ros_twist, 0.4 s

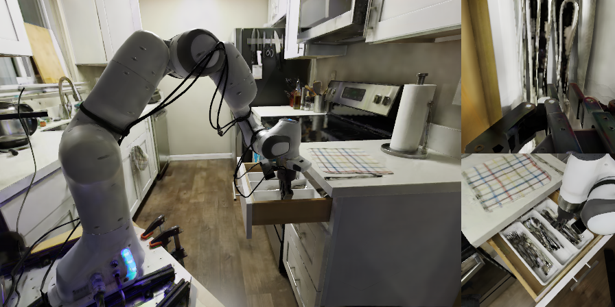R 602 -168 -149, 3 2 -100, 71 70 4, 18. Camera -127 -564 367, 68 65 -35, 69 -73 -2

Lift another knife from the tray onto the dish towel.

twist: {linear: {x: 0.001, y: -0.001, z: -0.001}, angular: {x: 0.00, y: -0.01, z: 0.00}}
gripper: {position: 0.000}
